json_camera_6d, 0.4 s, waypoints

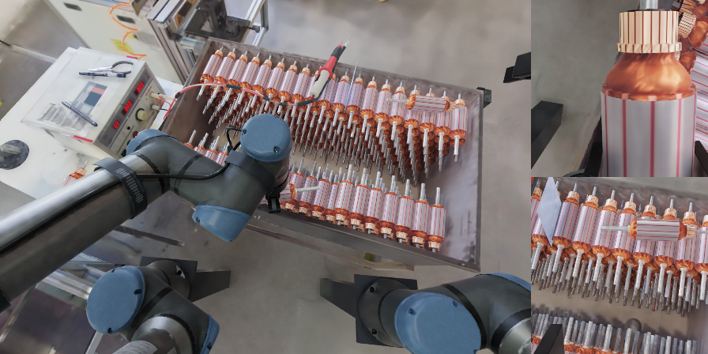R 402 -146 364, 10 -18 98, 99 9 -8, 88. L 17 44 654, 5 34 94, -11 -93 34, 48. Camera 793, -4 -34 -94
{"right": {"position": [0.402, -0.146, 0.364], "rotation": [0.069, -0.979, -0.190, 0.993, 0.086, -0.082], "gripper": 0.088}, "left": {"position": [0.017, 0.044, 0.654], "rotation": [-0.993, 0.120, 0.007, -0.110, -0.933, 0.342], "gripper": 0.048}}

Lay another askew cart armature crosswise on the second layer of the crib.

{"right": {"position": [0.402, -0.146, 0.364], "rotation": [0.069, -0.979, -0.190, 0.993, 0.086, -0.082], "gripper": 0.088}, "left": {"position": [-0.140, 0.034, 0.653], "rotation": [-0.996, 0.088, 0.018, -0.076, -0.936, 0.345], "gripper": 0.008}}
